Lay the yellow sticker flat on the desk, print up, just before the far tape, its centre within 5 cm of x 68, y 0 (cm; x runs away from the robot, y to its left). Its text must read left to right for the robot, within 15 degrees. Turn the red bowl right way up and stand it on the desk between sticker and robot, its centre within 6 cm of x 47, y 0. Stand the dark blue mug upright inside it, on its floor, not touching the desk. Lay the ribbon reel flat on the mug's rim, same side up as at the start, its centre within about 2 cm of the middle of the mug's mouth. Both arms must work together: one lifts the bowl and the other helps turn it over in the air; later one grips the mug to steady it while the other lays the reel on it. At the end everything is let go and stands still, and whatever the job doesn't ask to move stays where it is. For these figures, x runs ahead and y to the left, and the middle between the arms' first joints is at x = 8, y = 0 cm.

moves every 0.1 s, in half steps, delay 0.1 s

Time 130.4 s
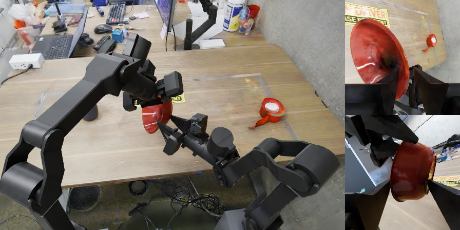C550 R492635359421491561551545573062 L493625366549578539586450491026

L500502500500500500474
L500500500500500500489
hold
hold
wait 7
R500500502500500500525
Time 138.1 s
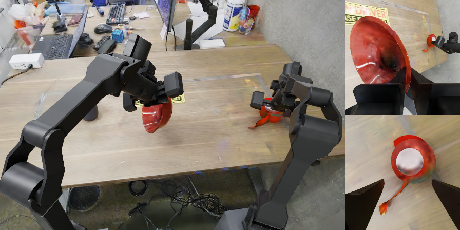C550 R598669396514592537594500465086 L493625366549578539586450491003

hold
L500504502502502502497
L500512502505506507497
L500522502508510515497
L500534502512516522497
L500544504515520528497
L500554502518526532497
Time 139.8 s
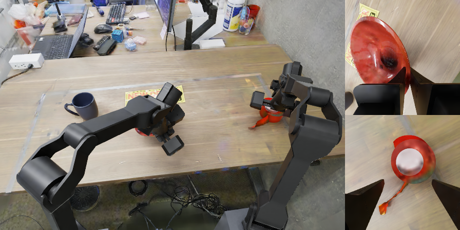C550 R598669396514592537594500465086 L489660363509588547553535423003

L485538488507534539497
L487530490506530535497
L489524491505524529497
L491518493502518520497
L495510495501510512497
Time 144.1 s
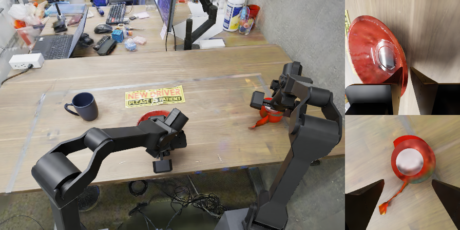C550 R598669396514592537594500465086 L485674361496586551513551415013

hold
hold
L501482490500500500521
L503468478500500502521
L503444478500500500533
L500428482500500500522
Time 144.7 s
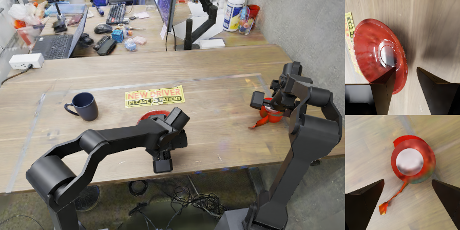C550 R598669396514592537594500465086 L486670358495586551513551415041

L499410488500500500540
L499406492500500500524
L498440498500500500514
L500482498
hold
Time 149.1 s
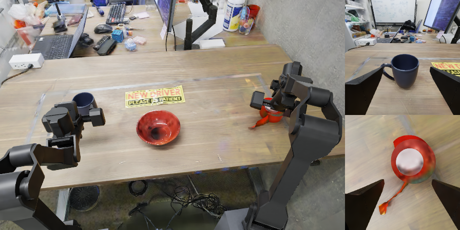C550 R598669396514592537594500465086 L413650382480522596598501520086

L496526514
L498524514
L496524514
L496524514
L496524514
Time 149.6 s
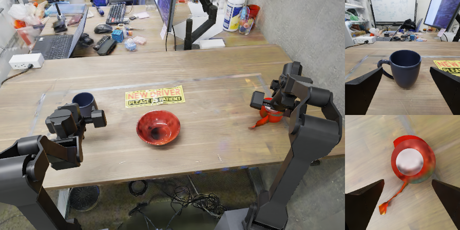C550 R598669396514592537594500465086 L412656385480522596598501520086

L499524512
L499516508
L497514506
L497516508
L499516508
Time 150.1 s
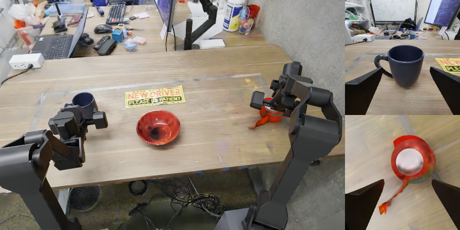C550 R598669396514592537594500465086 L412661387480522596598501520086

L499516508
L497512510
L497512510
L497506506
L497502506
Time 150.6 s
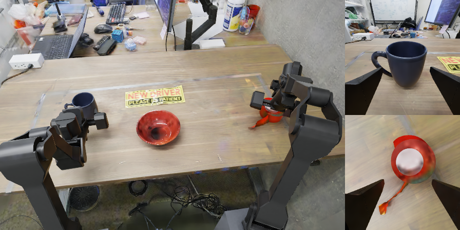C550 R598669396514592537594500465086 L411664389480522596598501520086

L497502508
L499504510
L499504510
L499504510
L499504510
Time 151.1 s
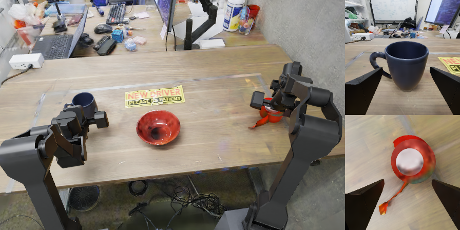C550 R598669396514592537594500465086 L411664391480522596598501520086

L497502510
L499500510
L497500510
L499502508
L499502508
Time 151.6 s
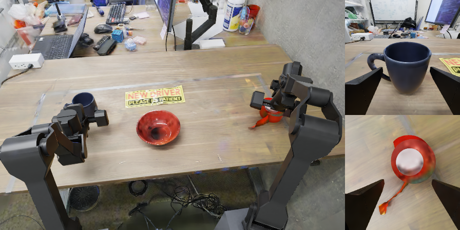C550 R598669396514592537594500465086 L410665393480522596598501520086

L499502510
L499500508
hold
hold
L500500500502500500460
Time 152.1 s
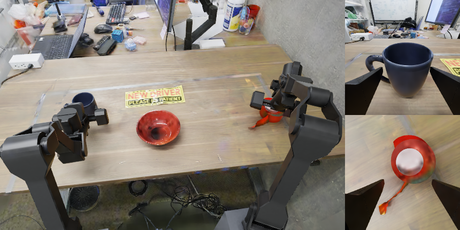C550 R598669396514592537594500465086 L410665395480522596598501520086

L500502500500500500460
L500500500500500500460
L500500500500500500460
L500502500500500500460
L500502500500500500460
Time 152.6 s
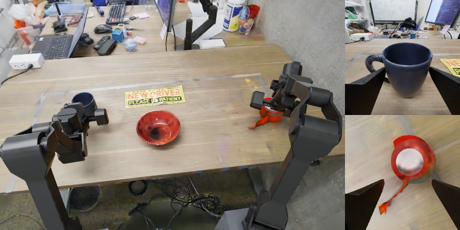C550 R598669396514592537594500465086 L410665395480521596598501520074

hold
hold
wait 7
L500478498
L500460498
L500424498
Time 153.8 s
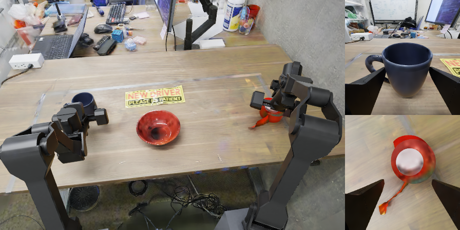C550 R598669396514592537594500465086 L410664395480523595598501520074

L500398498
L500428500
L500474500
hold
L500494500
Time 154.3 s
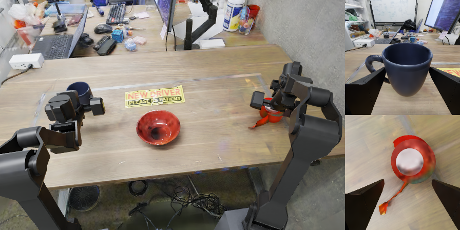C550 R598669396514592537594500465086 L410651395480523595598501520074

L500492500
L500492500
hold
L500496502
hold
hold
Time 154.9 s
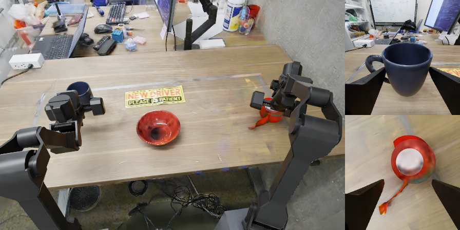C550 R598669396514592537594500465086 L410650395480522596598501520074

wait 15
L520500500498506500490
L581498500498524502490
L652500492500544502490
L710500475500564502490
L738500450500574502490
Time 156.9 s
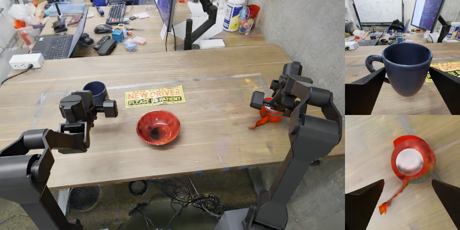C550 R598669396514592537594500465086 L430650394500522597600501500074

L734500425500576502490
L704500409500568500490
L657500414500556500490
L594500441500536500490
L535500474500514500490
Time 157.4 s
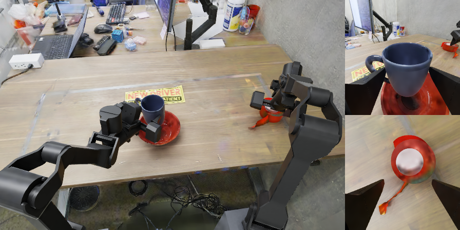C550 R598669396514592537594500465086 L479649377553522582584500446073

L507500495
hold
hold
hold
hold
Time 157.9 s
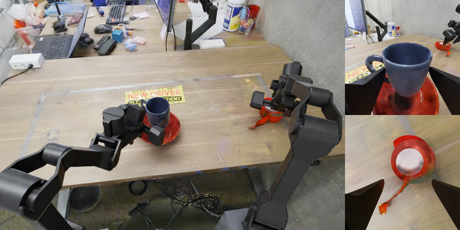C550 R598669396514592537594500465086 L482649375555522580582500443073

L500504500
L500508500
L500508500
L500510500
L500510500
L500510500
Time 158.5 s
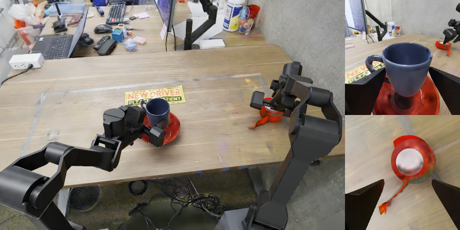C550 R598669396514592537594500465086 L482651375555522580582500443073

L500510500
L500510500
L500510502
L498510502
L500510500
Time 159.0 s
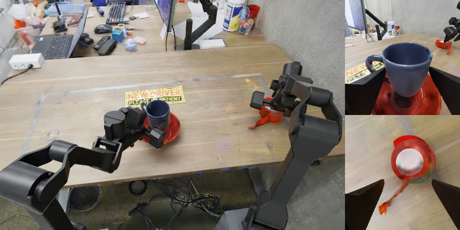C550 R598669396514592537594500465086 L482653375555522580582500443073

L500512500
L500510500
L500508500
L500510500
L500510502
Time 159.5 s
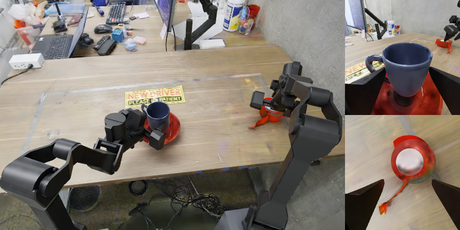C550 R598669396514592537594500465086 L482655375555522580582500443073

L498510502
L500508500
L500510500
L500510498
L498508500
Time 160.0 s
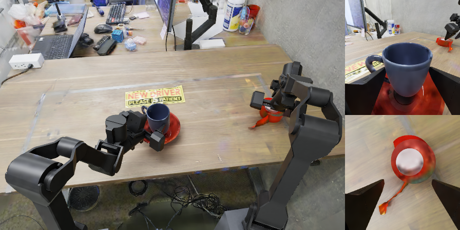C550 R598669396514592537594500465086 L482657375555522580582500443073

L500510500
L502510500
L500508502
L498510502
L500508502
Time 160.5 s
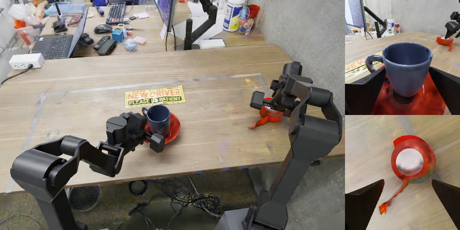C550 R598669396514592537594500465086 L482660375555522580582500443073

L498510500
L500510500
L500510500
L500510502
L500510500
